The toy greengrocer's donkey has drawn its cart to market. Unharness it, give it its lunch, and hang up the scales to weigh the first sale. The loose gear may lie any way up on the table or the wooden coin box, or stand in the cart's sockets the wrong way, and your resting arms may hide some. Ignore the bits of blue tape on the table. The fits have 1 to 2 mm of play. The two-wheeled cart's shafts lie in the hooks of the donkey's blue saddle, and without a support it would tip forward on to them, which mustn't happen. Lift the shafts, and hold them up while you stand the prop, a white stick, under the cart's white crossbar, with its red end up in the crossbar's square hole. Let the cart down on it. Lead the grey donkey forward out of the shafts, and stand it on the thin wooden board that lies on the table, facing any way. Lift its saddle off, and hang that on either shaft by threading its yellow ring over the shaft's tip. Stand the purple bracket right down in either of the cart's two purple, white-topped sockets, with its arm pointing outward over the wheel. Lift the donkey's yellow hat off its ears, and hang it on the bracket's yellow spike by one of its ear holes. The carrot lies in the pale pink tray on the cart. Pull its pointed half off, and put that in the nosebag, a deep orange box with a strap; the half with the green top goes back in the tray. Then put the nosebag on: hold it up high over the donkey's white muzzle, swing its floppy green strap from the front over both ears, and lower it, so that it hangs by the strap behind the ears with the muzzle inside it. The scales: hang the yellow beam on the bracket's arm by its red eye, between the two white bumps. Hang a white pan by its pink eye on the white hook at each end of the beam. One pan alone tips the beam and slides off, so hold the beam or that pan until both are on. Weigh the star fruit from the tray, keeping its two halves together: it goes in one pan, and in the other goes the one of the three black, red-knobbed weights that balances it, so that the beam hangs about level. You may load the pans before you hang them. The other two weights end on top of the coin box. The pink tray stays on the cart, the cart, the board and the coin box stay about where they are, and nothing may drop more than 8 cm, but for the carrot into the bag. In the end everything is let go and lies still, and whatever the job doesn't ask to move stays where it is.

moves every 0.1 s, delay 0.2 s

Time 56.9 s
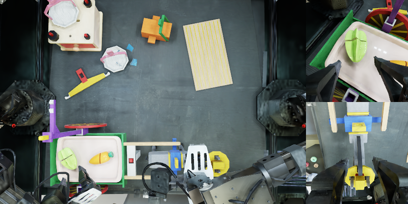C588 R530667211500600500498500600039 L436684202462566565583494556056

R500526499 L495506509
R500516499 L495507510
R500508500 L495507510
R500504500 L495508511
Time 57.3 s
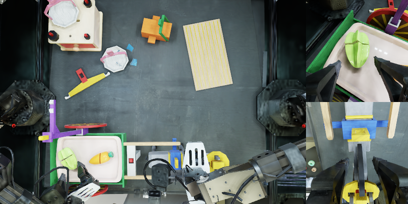C588 R530677211499600500498500600039 L434688205462565565583494555056

R500503499 L495508511
R500502499 L495508511
R500502499 L496508511
R500502499500500499490 L498504507
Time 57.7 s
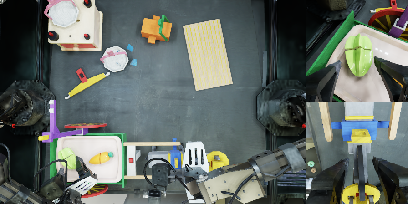C588 R530677211499600500498500600039 L431692208462566565584495554056

R500502499500499499490 L501500504
R500500500500499500494 L503498502
L503498502
L503498502
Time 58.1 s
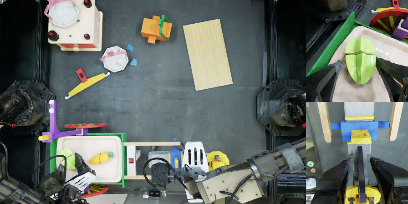C588 R530678211500600500498500600029 L430693210462566565584495554056

L503498501
R500499500500500500481 L502498501
R500499500500500500481
R500499499500500500489
R500499499500500500489
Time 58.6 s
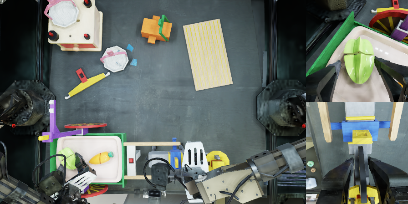C588 R530678211500600500498500600022 L431693210462567564583494555056

R500499500500500500489
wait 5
L500500500500500501492
L500500500500500501492
L500500500501500501495
hold
hold
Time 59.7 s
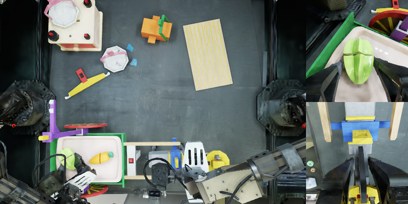C588 R530678211500600500498500600022 L431693210462567564583494556050

hold
L500501499500500500472
L500501499500500500472
L501501499500500500479
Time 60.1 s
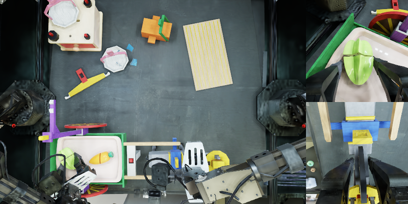C588 R530678211500600500498500600022 L430692210462566564583494556042

L501502500500500500481
L500501499500500500481
L500501499499500500481
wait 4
R499494500 L500491500
R499488500 L500480500
R506488500 L503470501499500499490
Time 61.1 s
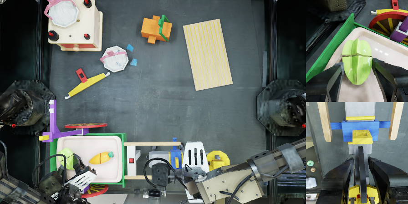C588 R530677211501600500498500600022 L431692210462566564583494556040

R514490500 L507464501498499498490
R522492500 L523464505493495493490
R529495501 L537465508488491488490
R533497501 L546466513486489485490
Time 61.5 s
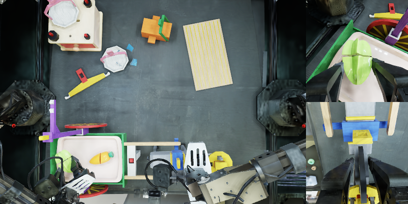C588 R533674211500600500498500600022 L433683210462569562582494557040

R536497502 L549467516486489484490
R541496501 L542471516488492486490
R545495502 L536475517491494487490
R547495502 L532479519493497488490
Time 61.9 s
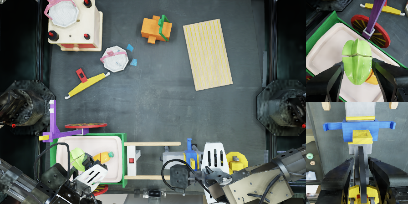C588 R544672211500600500498500600022 L450674215468583545572491568040

R547496502 L532480522494498488490
R540498509501505499490 L531481527495500487490
R533499516501511499490 L530482530496502487490
R514502525501518499490 L526485532498505488490
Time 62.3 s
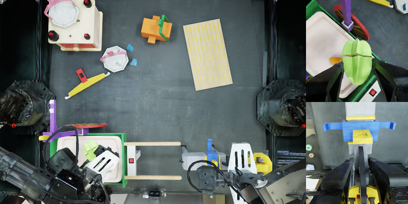C588 R558669211499600499499501600022 L460669221477589539569487571040

R499504530501523499490 L523488533500507489490
R490506535501526498490 L518493534503510491490
R489506535501526498490 L515496536505511492490
R490506533501525498490 L512501539507512494490
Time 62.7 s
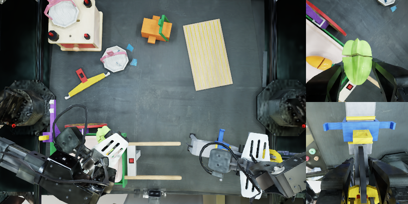C588 R562667218498600499520502598022 L469666231492592537572480566040

R491506532501524498490 L509504541508513496490
R491506533501525498490 L506508541509514499490
R492506534501525498490 L504511542509514500490
R492506535501526498490 L502515540509512503490
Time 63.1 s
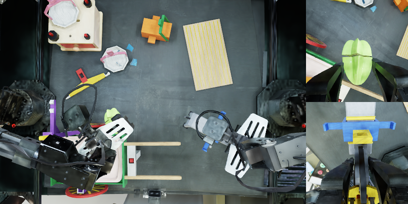C588 R556667230498600499553502585022 L474668245504589545582471550040

R491506536501526498490 L500517538509510504490
R491506536501526497490 L498519536509508506490
R491505536500526498490 L497521534508507507490
R491504536500526498490 L496525533507506509490
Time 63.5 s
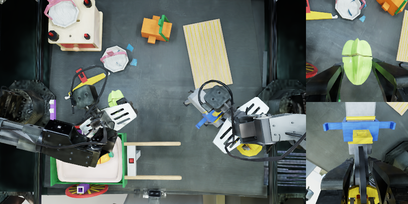C588 R554668240498600500574501567022 L475673256507586551588471537040

R490503536500526499490 L495530533507505511490
R491504536500525499490 L494533531507503512490
R492504536501524499490 L493534528506502512490
R492503537501524499490 L492540526505502514490
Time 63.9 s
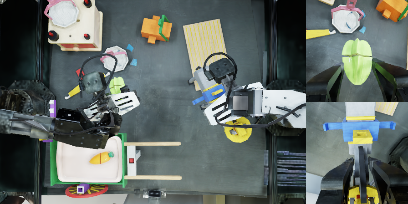C588 R550668253499600500593501537022 L474684268500582558593479529040

R492503538500525499490 L490545527505502517490
R493503540500525499490 L490540522504501515490
R494503541500526499490 L491531517503500512490
R495503541500526499490 L494517510502501507490
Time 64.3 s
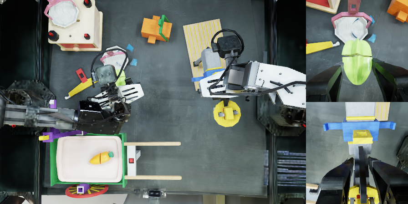C588 R548668264499600500599501512022 L472697275489579560596492527040

R496503543500526499490 L496507506502501504490
R498504537500522499490 L497501503
R499503533500519499490 L497500503
R499503520500511499490 L497499503
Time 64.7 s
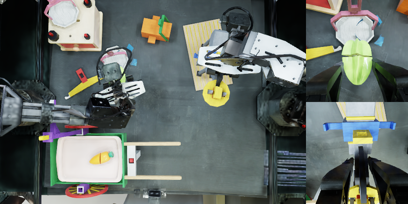C588 R546668280499600500597501477022 L470703278483577561596499527040

R500503510500505499490 L497500502
R500503503 L498500503
R500503502
R500503502
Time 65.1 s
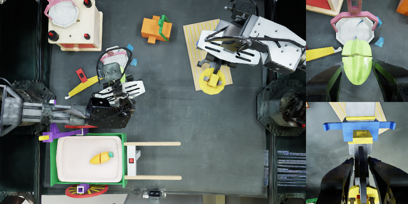C588 R545668284499600500595501468022 L470703279483577562596500527040

R500503502
R500503502
R500501502
hold
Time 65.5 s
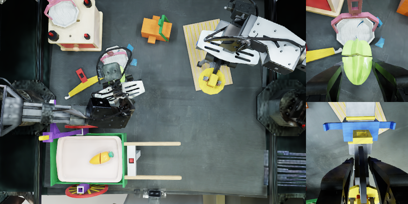C588 R545669284500600500595500468022 L470703279483576562596500527040

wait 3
R499506500 L498504507
R499511500 L496509515
R500516499501500500490 L494512521
R502520498 L494513524
